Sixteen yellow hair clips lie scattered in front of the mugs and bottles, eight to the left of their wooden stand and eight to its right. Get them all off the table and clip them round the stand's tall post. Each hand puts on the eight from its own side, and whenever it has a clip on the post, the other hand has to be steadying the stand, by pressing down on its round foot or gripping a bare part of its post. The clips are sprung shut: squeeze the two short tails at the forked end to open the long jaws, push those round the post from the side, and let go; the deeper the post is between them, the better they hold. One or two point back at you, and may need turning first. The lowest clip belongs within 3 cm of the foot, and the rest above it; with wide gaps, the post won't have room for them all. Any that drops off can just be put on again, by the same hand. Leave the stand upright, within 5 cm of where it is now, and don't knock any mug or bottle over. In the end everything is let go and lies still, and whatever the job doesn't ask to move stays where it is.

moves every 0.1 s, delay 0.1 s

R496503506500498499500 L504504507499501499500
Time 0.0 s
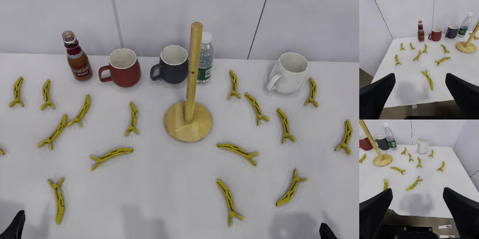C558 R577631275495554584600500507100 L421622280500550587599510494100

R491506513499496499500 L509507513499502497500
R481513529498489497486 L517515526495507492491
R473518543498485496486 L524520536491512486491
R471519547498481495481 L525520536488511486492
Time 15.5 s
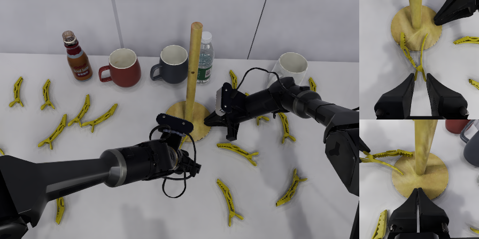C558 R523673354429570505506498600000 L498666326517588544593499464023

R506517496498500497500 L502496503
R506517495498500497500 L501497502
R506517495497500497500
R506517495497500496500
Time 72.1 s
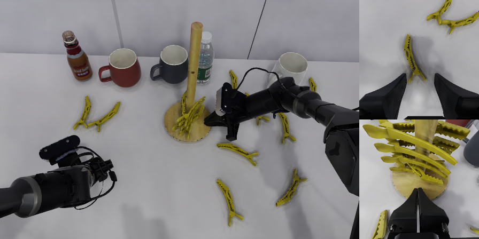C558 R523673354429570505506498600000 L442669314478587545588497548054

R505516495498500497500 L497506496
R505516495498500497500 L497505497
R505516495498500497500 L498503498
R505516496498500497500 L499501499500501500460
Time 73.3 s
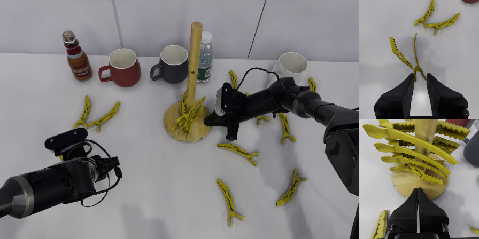C558 R523673354429570505506498600000 L450660315484587546594499535024

R505516495497500497500 L573466506500530500490
R505516495498500497500 L575470506500532501490
R505516495498500497500 L575471506500532501490
R505516495497500497500 L575473509500531500490
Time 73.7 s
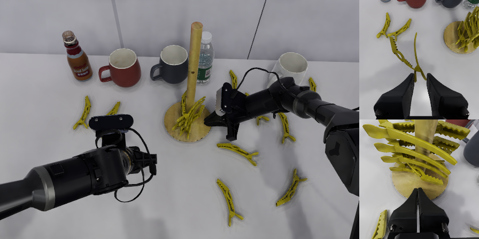C558 R523673354429570505506498600000 L470651318498587550600498507024

R505516495498500497500 L574474511499530500490
R505516495497500497500 L562482513499524500490
R505516495497500497500 L551488514500519500490
R505516495498500497500 L533495511500512500490
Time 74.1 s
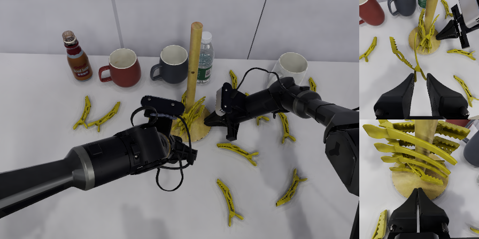C558 R523673354429570505506498600000 L494644323514587547596499473024

R505516495498500497500 L521498509500508499490
R505516495497500497500 L511497504499504499490
R505516495497500497500 L507495502500502498490
R505516495498500497500 L506494501
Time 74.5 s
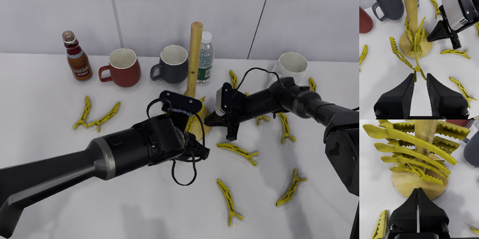C558 R523673354429570505506498600000 L500645326516588545594501465024

R505516495498500497500 L505494501
R505516495497500497500 L505493501
R505516495497500497500 L505493501
R505516496498500497500 L505494500
R505516495498500497500 L503496500
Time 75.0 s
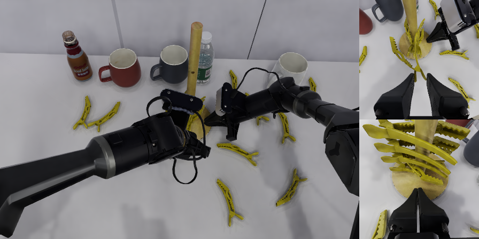C558 R523673354429570505506498600000 L501644326517587545594500465024

R505516495497500497500 L502497500
R505516495497500497500
R505516496498500497500
R506516496498500497500
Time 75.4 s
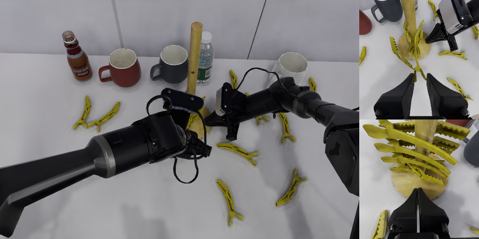C558 R523673354429570505506498600000 L501643326518587545594499465024

R505516495497500497500
R505516495497500497500 L506500504
R505516495497500497500 L512501508
R505516495498500497500 L514502518
R505516495498500497500 L513506524
R505516495497500497500 L508507529
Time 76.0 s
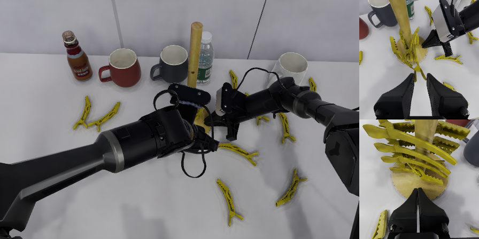C558 R523673354429570505506498600000 L506642330520586546593498464024

R505516495498500497500 L502508531
R505516495498500497500 L500507527
R505516496497500497500 L499507522
R505516496498500497500 L498506515
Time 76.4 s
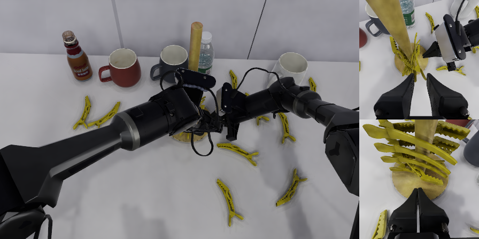C558 R523673354429570505506498600000 L508643339520586546593498464024

R505516495497500497500 L499506509
R506516495497500497500 L498505504
R505516495497500497500 L498505501
R505516495498500497500 L499505501
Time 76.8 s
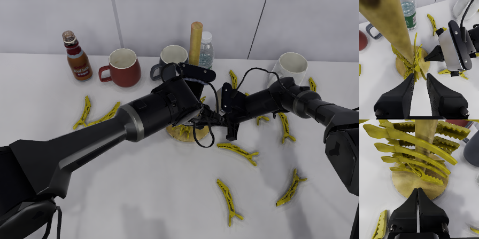C558 R523673354429570505506498600000 L509644343519587546594498465024

R505516495498500497500 L499505501
R505516495497500497500 L499504501
R505516495497500497500 L499504501
R505516495497500497500 L499504500500500501515
R505516495498500497500 L499502500500500501515
R505516495498500497500 L496501494500500500512
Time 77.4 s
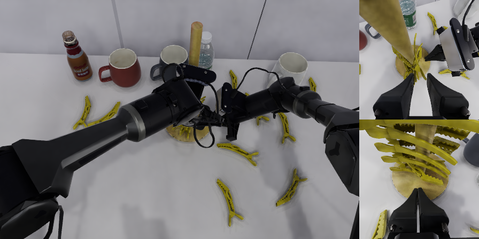C558 R523673354429570505506498600000 L508645343518587545594499465031

R505516495497500497500 L493501489
R505516495497500497500 L476505488498502501500
R505516495498500497500 L461507489497505502500
R505516495498500497500 L442513500494510505500
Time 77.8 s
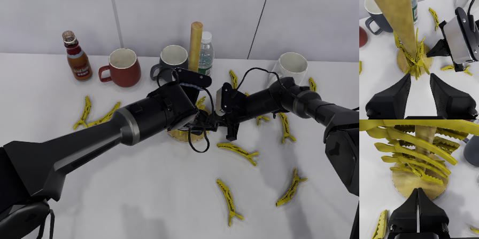C558 R523673354429570505506498600000 L504646341518588544593500463037

R506516495497500497500 L429519512491514507500
R506516495497500497500 L424523520488517508500
R505516495497500497500 L424524522486519509500
R505516495497500497500 L425525522486520509500
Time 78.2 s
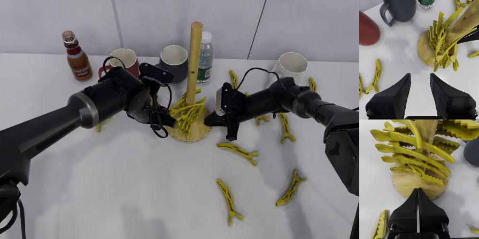C558 R523673354429570505506498600000 L482652348516593532587502451037

R505516495498500497500 L426527521485520510500
R505516495498500497500 L434524519486518508500
R505516495497500497500 L442520516488515507500
R505516495497500497500 L460514510491510504500
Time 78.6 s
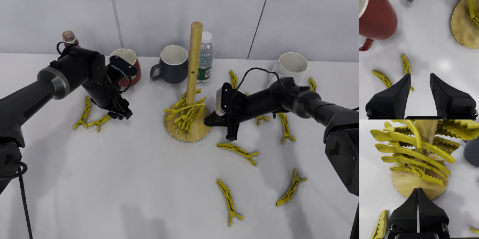C558 R523673354429570505506498600000 L460659357512598517576502435037

R505516495497500497500 L473509505494507502500
R505516495498500497500 L488504500496504501500
R505516495498500497500 L497501498497502500500
R505516495497500497500 L501500496
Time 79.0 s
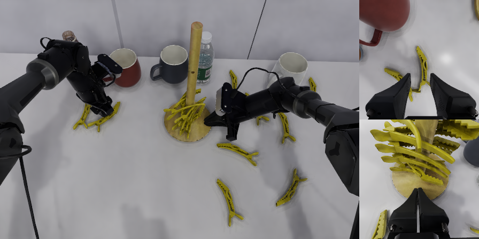C558 R523673354429570505506498600000 L448663361509599510570501429037

R505516495497500497500 L502500495
R505516495498500497500 L502500495
R505516495498500497500 L501500495
R505516495497500497500 L501500496
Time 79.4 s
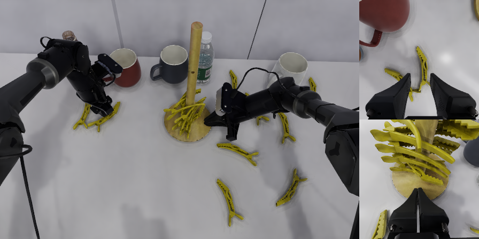C558 R523673354429570505506498600000 L448663362509599509570501428037

R505516495497500497500 L501500498
R505516495497500497500
R505516495498500497500
R505516495498500497500
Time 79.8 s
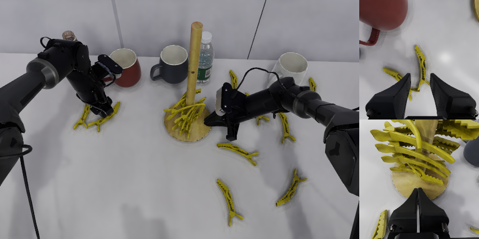C558 R523673354429570505506498600000 L449663361509599508570499428037

R505516495497500497500
R506516495497500497500
R505516495497500497500 L500511497
R505516495498500497500 L500523494
R505516495498500497500 L500526492500499500494
R505516495497500497500 L501523495501499500494
R505516495497500497500 L501514498
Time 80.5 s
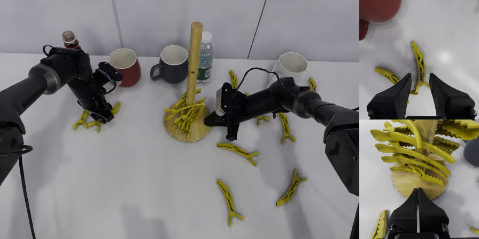C558 R523673354429570505506498600000 L448668359509599507570499429033

R505516495498500497500 L502508499
R505516495498500497500 L502504499
R505516495497500497500 L502503499
R506516495497500497500 L502503499
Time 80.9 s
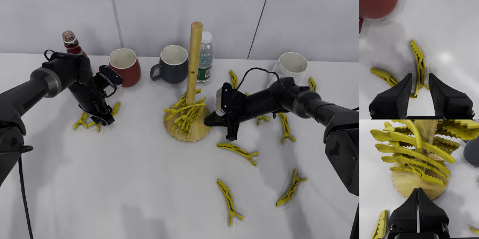C558 R523673354429570505506498600000 L448670358509599508570499429032

R505516495498500497500 L502503499
R505516495498500497500 L502503499
R505516495497500497500 L501502500
R505516495497500497500 L500501500500500500474
R505516495497500497500 L499500500500500500474
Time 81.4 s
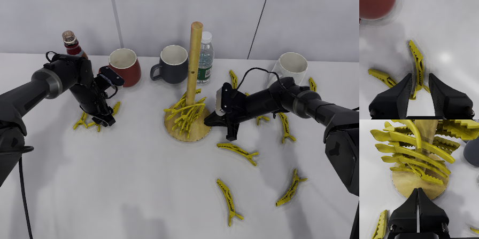C558 R523673354429570505506498600000 L449671358509599508570499429025

R505516495498500497500 L499491500500500500487
R505516495498500497500 L499481500500500500494
R505516495497500497500 L501479499500499500494
R505516495498500497500 L503478500500499500494
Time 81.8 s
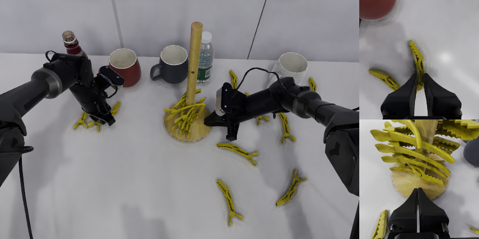C558 R523673354429570505506498600000 L449670358509599508570499429013

R505516495497500497500 L515483502501498500490
R505516495497500497500 L527488502501497500490
R506516495498500497500 L523493502
R505516495498500497500 L513498501
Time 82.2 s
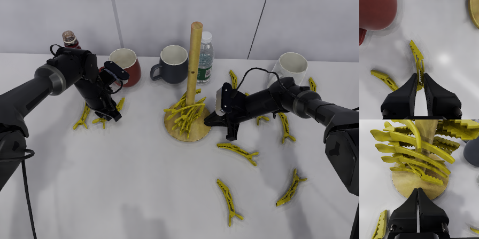C558 R523673354429570505506498600000 L453666358510599509572499430013

R505516495497500497500 L502500501
R505516495498500497500 L498499502
R505516495497500497500 L497498502
R505516495497500497500 L497497502
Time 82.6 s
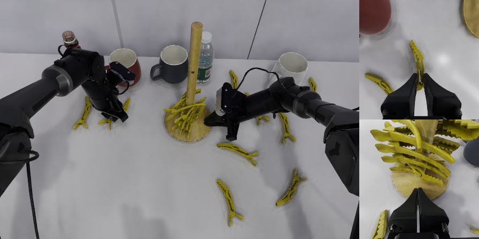C558 R523673354429570505506498600000 L457666357510599508573498432013

R505516495497500497500 L497497502
R505516495498500497500 L498498502
R505516495498500497500 L499499501
R505516495497500497500
R506516495497500497500
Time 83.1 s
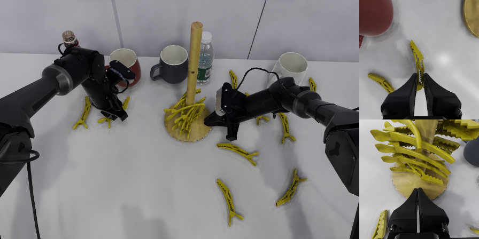C558 R523673354429570505506498600000 L456666358509599509573500431012

R506516495497500497500
R505516495498500497500
R505516495498500497500
R505516495497500497500
R505516495498500497500 L500508500
R505516495497500497500 L500516500
R505516495497500497500 L500518500
R505516495498500497500 L500517500
R505516495498500497500 L500511500
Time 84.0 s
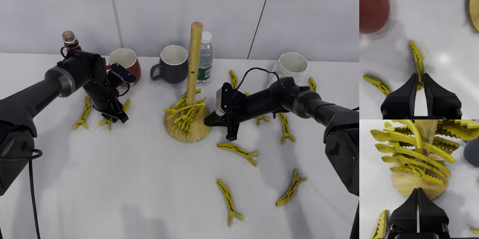C558 R523673354429570505506498600000 L456669358509599508573499431013

R505516495498500497500 L499506499
R505516495498500497500 L499504499
R505516495497500497500 L499503499
R505516496498500497500 L499503499
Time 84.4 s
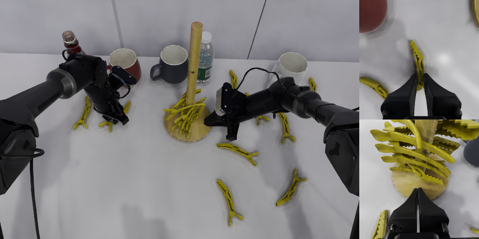C558 R523673354429570505506498600000 L456671358509599508573499431013

R505516495497500497500 L499503499
R505516495497500497500 L499501500500500500522
R505516495498500497500 L499501499500500500522
R506516495498500497500 L499491499500500500516
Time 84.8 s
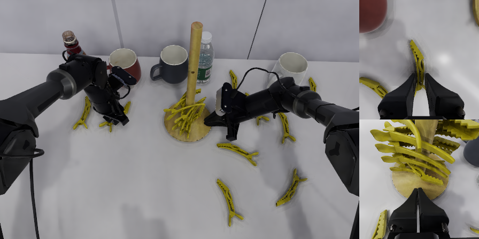C558 R523673354429570505506498600000 L456671358509599508573499431024

R506516496497500497500 L499480500
R505516495497500497500 L499478499502499498500
R505516495497500497500 L499478499504497497500
R505516495498500497500 L494482493512491492515
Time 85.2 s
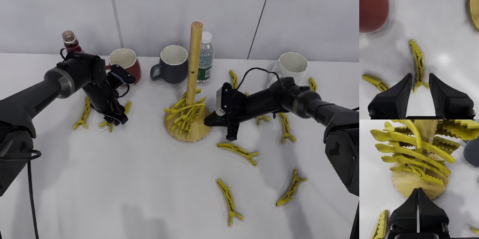C558 R523673354429570505506498600000 L456668357509599509573500431033

R505516495498500497500 L490486487518485487515
R505516495497500497500 L488489486521482484515
R505516495497500497500 L489489489522481483508
R505516495497500497500 L492491493517485487500
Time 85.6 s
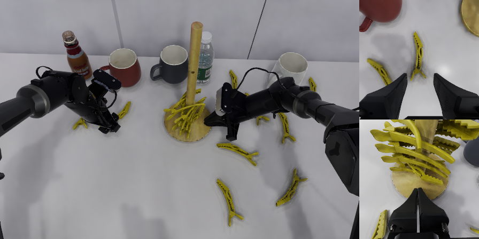C558 R523673354429570505506498600000 L452665351518595527581501441053

R505516495498500497500 L494492496513489491500
R505516495498500497500 L496493501508494495500
R505516495497500497500 L498494503505497497500
R505516495497500497500 L499494504502498498500
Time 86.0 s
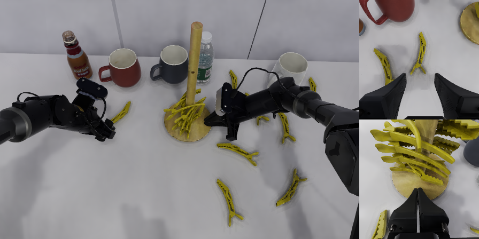C558 R523673354429570505506498600000 L450664348523589540587500450055

R505516495497500497500 L500495503
R505516495498500497500 L500495503
R505516495498500497500 L500495502
R505516495497500497500 L500495502
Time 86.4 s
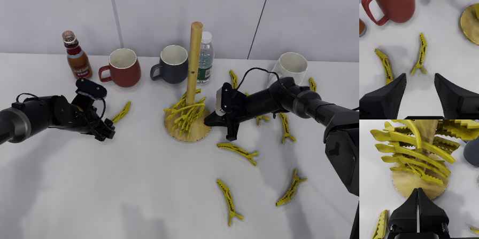C558 R523673354429570505506498600000 L450664348523588541587500451055

R505516495498500497500 L500496502
R505516495497500497500 L500498502
R505516495497500497500 L500498501
R506516496498500497500
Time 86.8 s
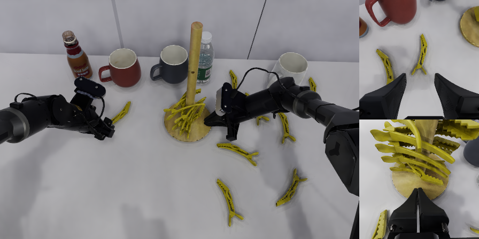C558 R523673354429570505506498600000 L450663349524588541587499452055

R505516495498500497500
R505516495497500497500
R505516495497500497500
R505516495497500497500
